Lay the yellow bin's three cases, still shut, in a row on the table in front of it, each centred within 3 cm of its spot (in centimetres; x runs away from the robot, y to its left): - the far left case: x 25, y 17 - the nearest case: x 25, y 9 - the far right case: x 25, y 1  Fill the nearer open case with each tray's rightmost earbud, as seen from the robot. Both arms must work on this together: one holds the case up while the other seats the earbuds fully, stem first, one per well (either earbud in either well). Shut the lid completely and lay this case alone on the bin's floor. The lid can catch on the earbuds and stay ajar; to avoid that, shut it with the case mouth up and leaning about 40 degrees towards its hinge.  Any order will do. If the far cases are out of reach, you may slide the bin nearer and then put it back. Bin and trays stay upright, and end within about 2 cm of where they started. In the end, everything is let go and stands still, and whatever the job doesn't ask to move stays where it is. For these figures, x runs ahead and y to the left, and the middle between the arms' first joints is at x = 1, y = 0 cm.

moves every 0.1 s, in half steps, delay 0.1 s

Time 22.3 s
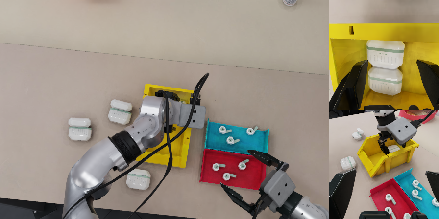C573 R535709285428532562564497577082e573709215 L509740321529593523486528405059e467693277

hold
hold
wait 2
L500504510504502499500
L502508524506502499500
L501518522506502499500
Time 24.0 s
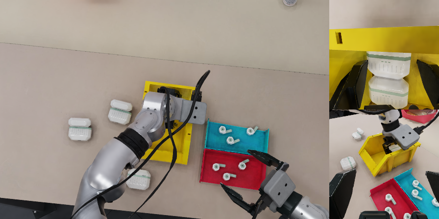C573 R535709285428532562564497577082e573709215 L510745324530593521485526405059e473695276

L492510475486500502500
L494510473484500502500
L496508472484500502500
L496506472484500502500
L495506470484500502500
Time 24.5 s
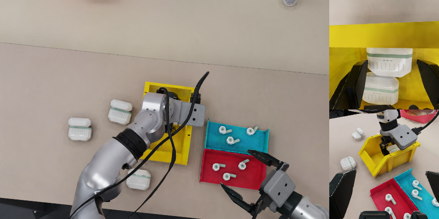C573 R535709285428532562564497577082e573709215 L509746320528595514485519403059e472694276

L495506479488500502500
L496504484492500501500
L496494488
L496482490
L498486500500498500515
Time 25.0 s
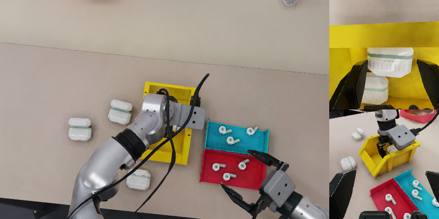C573 R535709285428532562564497577082e573709215 L508745318527596510484514402059e471694276

L501494508504500499515
L501510506500500498509
L501518504
L500522500496500501500
L498522498
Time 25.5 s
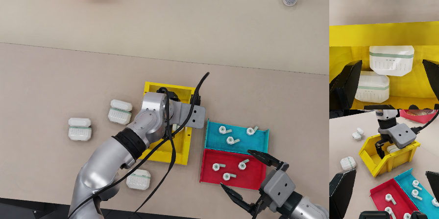C573 R535709285428532562564497577082e573709215 L509745318528596509484514402074e471694276

L495516497
L496510499
L498506498
L498506498
L498504498498500500494
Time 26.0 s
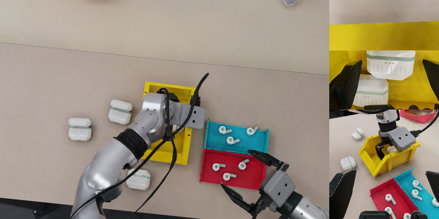C573 R535709285428532562564497577082e573709215 L508747318528596508485513402074e472694276

L498504498498500500494
L498504498498500500488
L498504498498498500488
L498502500500498500488
L500502500500500500488
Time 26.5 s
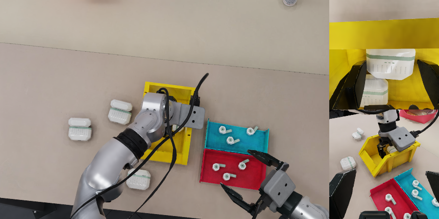C573 R535709285428532562564497577082e573709215 L508747318527596508484513402058e473695276

L500502498498500500488
L500502498498500500488
L500502498498500500494
L500502498500500500494
L500490498500500500494
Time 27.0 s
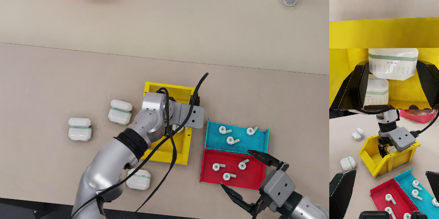C573 R535709285428532562564497577082e573709215 L508747318527596508485513402054e472694276

L500478498500500500504
L500466500
L503454504
L505464503
L504478501
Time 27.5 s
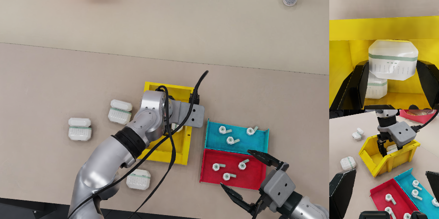C573 R535709285428532562564497577082e573709215 L508743318526596508485512402054e471693277

L504490501
L503490504
L503492506
L503492504
L503492504
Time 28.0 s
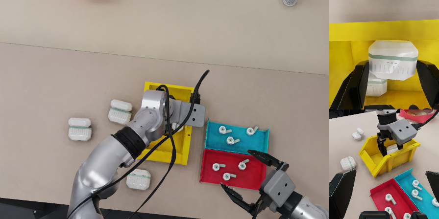C573 R535709285428532562564497577082e573709215 L508742318526596508485512402054e471692277

L502494502
L502496502
hold
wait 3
L500460502
L500420502
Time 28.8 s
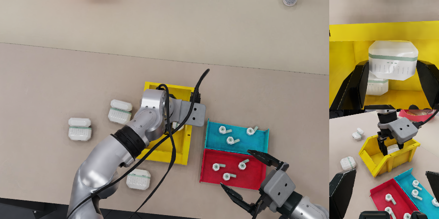C573 R535709285428532562564497577082e573709215 L508740318527596508485513402054e471690277

L498388490494502501500
L498384476484502502500
L495426454470506505500
L491470441459508508500
L486504423453508511500
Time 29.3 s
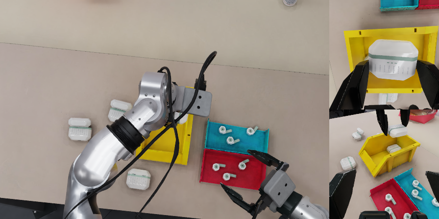C573 R535709285428532562564497577082e573709215 L509719314527596499482504402054e470679278

L489508417453508511500
L488512411471504507500
L488520409488498504500
L488518409502496502500
L499516413518494497500e446492492
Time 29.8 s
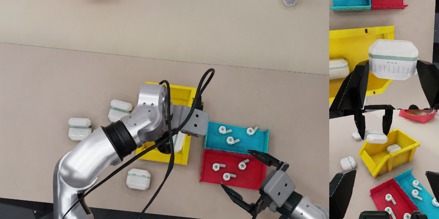C573 R535709285428532562564497577082e573709215 L506720298522595479480484403054e464675277

L500510423532490495500e457504495
L495524430538486494500
L496536432540486494500
L496552460532488495500
L496564472514496498500
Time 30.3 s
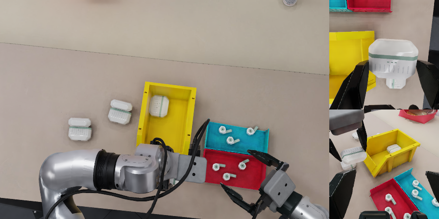C573 R535709285428532562564497577082e573709215 L505726283526596505488508401054e457680277

L497576482504498499500e493542497
L502558498e491520497
L501552496
L499550496
L500546500500496498500
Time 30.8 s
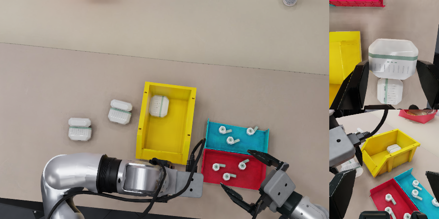C573 R535709285428532562564497577082e573709215 L505738280526596508489512401054e456686277

L503538504
L503530504e500498500
L503524504e502492502
L500524498
L499526494
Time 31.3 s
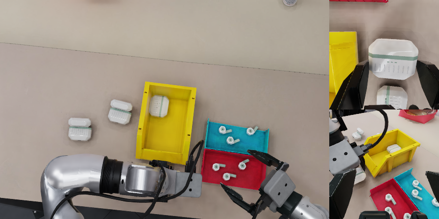C573 R535709285428532562564497577082e573709215 L505745281527596511491514401054e456688276

L499524496
L500522500
L500516500
L502510498
L502506498500500500514
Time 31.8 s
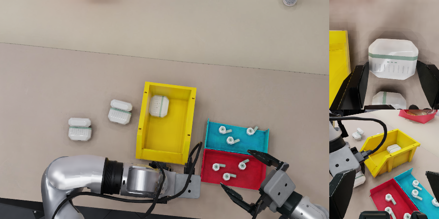C573 R535709285428532562564497577082e573709215 L505748280527596510491512401054e456690276

L502506498500500500508
L500506498
L500506498
L498506498
L500506498
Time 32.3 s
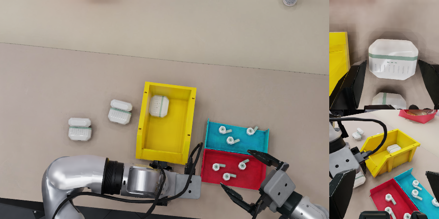C573 R535709285428532562564497577082e574709215 L505748280527596510491513401062e456689276

L500504498
L498506498
L500506498
L500506498
L500506498
L500504498
L500504498
L500506498
L500506498
R502506500500492490494 L496476501498496500500
R502514502501486480494 L494446501
R505514503501486480488 L496444499498494500500
R504520501502482475488 L484450502496482499500
R506524501503478469488 L469458511491466497500e470464492
R509528503504474463488 L458454519487456496504e459456486
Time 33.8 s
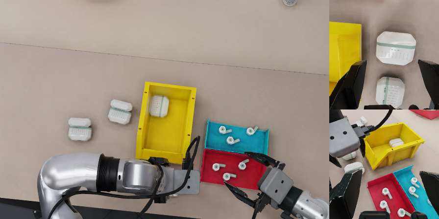C573 R535712285427543553553487584063e576705218 L501738282525596512501512401062e453684276

R509530503502472461488 L458458519485454494500
R509530503502472461488 L454478515474458492500
R509532503502472459488 L454486519472462488500
R510532502502472461488 L455494525469466485500
R510532502502472459488 L454498529471468482500
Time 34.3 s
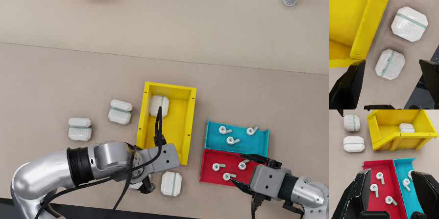C573 R536717285431560540531474591043e578700223 L492733286527596505530497405065e445679272

R510532502502474459488 L452500532471468482500
R512532502502474459488 L453500534471466482500e475492482
R512532502502472459493 L449500534472464486500
R514530502502472459500 L442504533472462488500
R514530502504472459500 L441506535477460493500
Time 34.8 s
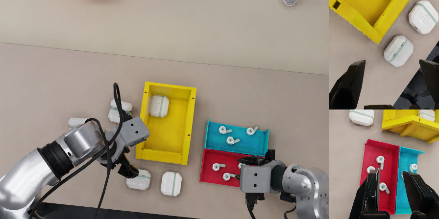C573 R538723286444578528502467594026e578697230 L481733292539592492551471419065e439679268

R512530502502472459500 L437506536481456497500
R513528504504472459500 L435506536484454502500
R511528504504472459500e496480527 L434506532487452508500
R513530504504472459500e496478525 L436506532492452513500
R513530504502472459500 L442506529497454517500
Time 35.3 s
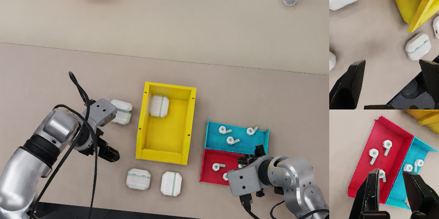C573 R540728286464591521471468590026e576694236 L468735300541591494574463443065e438679268

R513530504502474461500 L448504528499454520500
R513528504502474461500 L452502528501456522500
R515524506504472459500 L453502525503456522500
R511522506504474463500e490482526 L455502521503460520500
R511514506504482473500e495476519 L472500514502472512500
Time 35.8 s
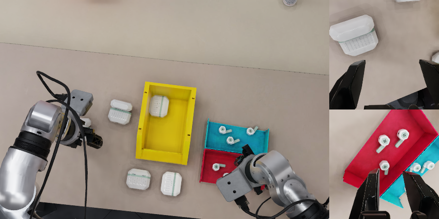C573 R542734287488598517445479581026e574693241 L456736306524597506593479470065e438680268

R511516504502484475500 L478500514502476510500
R507516503501484478500 L479502511502478510500
R505512505503484477500 L479500511501478508500
R507506507503488481500 L483500509501482506500
R507506507505486479500e494482515 L485500506501486506500
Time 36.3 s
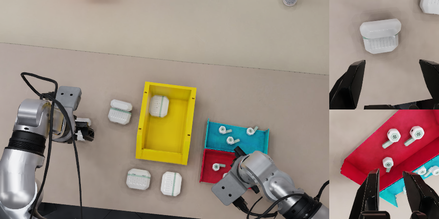C573 R544738287502599517433489573026e573690245 L450736309514598511598488486065e439680269

R505508509507484477500e491480518 L487500508501486506500
R505512505505484477500 L489500508501488504500
R507514503503488481500 L493500505500492502500
R503508508503488483500 L494500503
R504500510504492487500
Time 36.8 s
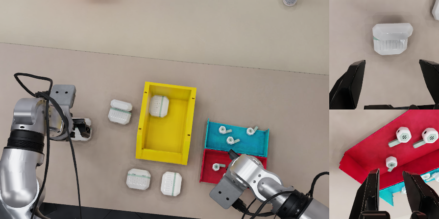C573 R545741287516597520424499565026e571688247 L448736310509599512599492493065e440681269

R501496508503494493500e495488509
R503494508e499486504
R501496506
hold
R499496504
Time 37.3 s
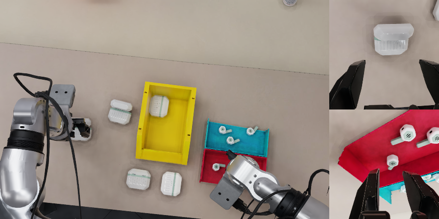C573 R545741288519596521422502562026e571688248 L447736310509599513600492494065e440681269

R499496504
R499496504
R499496504
R500498502
hold
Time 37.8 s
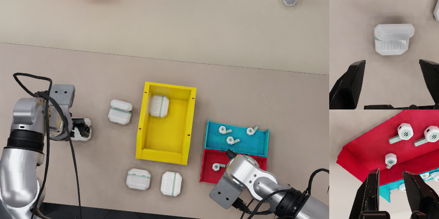C573 R545740288518596522422501562026e571687249 L447736310508599513600492494065e440681269

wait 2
R503514504 L507518505
R505526507500498500500 L511532508500498500500
R507526505 L509532509
R509522505 L501530506
R507518503 L499528504
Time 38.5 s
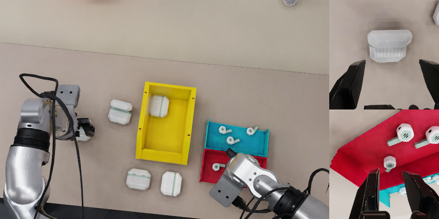C573 R545743289517596521422500563026e570688249 L449740312509599513599492494065e441683271

R507518503 L498530502
R506516501 L498524502
R504514501e499494504 L496520501e504522501
R504514499e499494504 L496520501e504522501
R504514499 L500516502
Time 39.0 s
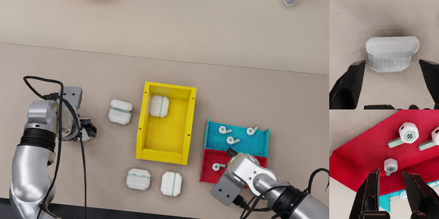C573 R546746290517596522422500562026e570689249 L449746312508599513600492495065e443686271

R504514499 L501512504
R502510500 L500514502
R502508498 L500508502
R502506498 L498504500
R502506498 L495504497
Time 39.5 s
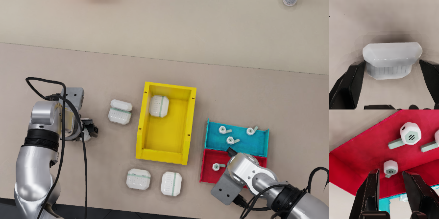C573 R546747291517596522422500562026e570689250 L450748313509599513600492495065e444688272

R501506496 L498502498
R501504496
R502504498 L498502498
R502502500
hold
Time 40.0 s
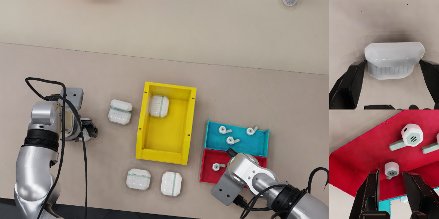C573 R547748290517596521422500562026e570689250 L450748313509599513600492495065e444688272

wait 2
R500500500500498500494 L500500498500500500494
R500500500500498500494 L500500498500500500494
R500500500500500500488 L500500500500500500488
R500500500502500500489 L502498502500500498488
R500500500502500500491 L500498502500500498488
R500500500500500500491 L500500500500500500488
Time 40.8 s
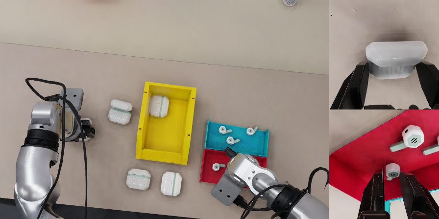C573 R547748290517596522421500561016e570689250 L450748312509599513599491495053e444688272

R502500500500500500494 L498500500500500502494
R500500500500500500494 L500500500500500500494
R497482496500500500504 L502482502502500498494
R497466494 L502464500500500500504
R493444495 L504446499
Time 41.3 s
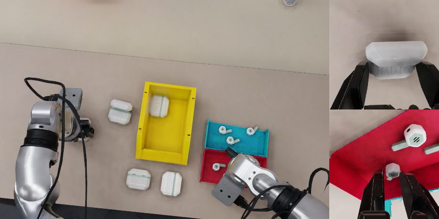C573 R547747290518596522421501561016e570688249 L449747312508599513600493495053e444688272

R488434498 L506438499
R490454498 L502460498
R490478498 L502482498
R492492499
R494494501
